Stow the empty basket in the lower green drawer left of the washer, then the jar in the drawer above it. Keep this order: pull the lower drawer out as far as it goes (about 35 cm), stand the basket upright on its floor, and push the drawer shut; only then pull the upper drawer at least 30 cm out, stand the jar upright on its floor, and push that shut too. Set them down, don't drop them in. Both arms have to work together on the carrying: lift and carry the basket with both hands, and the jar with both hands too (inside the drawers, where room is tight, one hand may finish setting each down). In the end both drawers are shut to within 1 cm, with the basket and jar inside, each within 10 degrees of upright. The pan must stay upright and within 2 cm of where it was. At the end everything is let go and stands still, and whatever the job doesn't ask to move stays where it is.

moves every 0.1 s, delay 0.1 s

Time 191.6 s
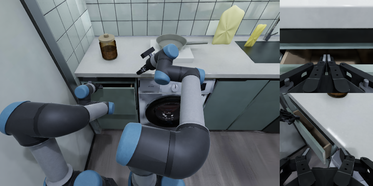C547 R498644435449573545565499576060 L413691451503561579600500496001

R490494514502500502500 L499504496491500500499
R488493517502500503500 L499502492493500499499
R487492519502500503500 L499503490494499499499
R486491520502500503500 L499503488494499499499
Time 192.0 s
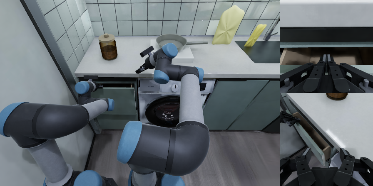C547 R496643438448572546565499576060 L413692451503568574600500496001

R486491520502499503500 L499504488494499500499
R487492518502499503500 L499505488494500500499
R487492518503499503500 L499505485494500500499
R486492518503500503500 L499505482494500500499
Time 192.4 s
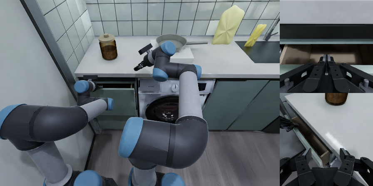C547 R493641442446570547565499576060 L413693449503571571600500497001

R486492519503500503500 L498506478493500500499
R486491520502500503500 L498506476493500500499
R485491520502500503500 L498506474493500500499
R485491520502500503500 L498507474492500500499
